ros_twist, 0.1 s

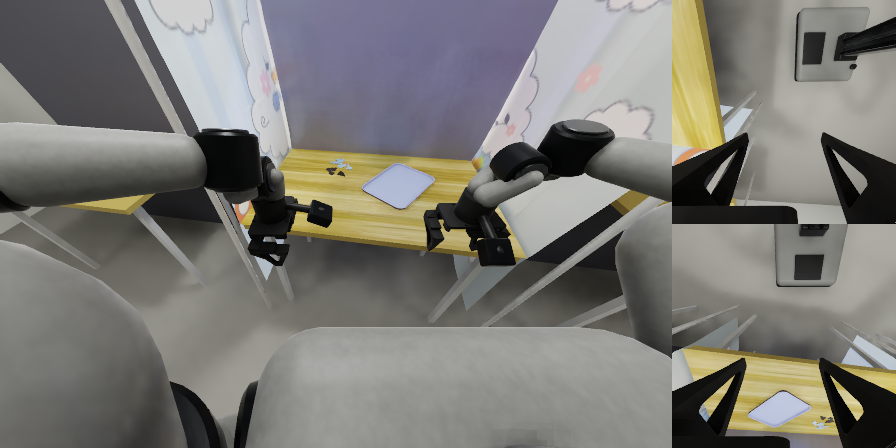R 345 -183 200, -2 0 -100, 0 100 0, 89. L 347 179 204, 0 0 -100, -100 1 0, 89. Base. Camera 64 61 560, 69 1 -72, 0 -100 -1

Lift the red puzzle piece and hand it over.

right_twist: {linear: {x: 0.011, y: 0.011, z: 0.000}, angular: {x: 0.03, y: 0.00, z: 0.01}}
right_gripper: {position: 0.089}
left_twist: {linear: {x: -0.003, y: -0.017, z: 0.000}, angular: {x: -0.04, y: 0.05, z: -0.13}}
left_gripper: {position: 0.089}
cmd_vel: {linear: {x: 0.000, y: 0.000}, angular: {z: 0.00}}
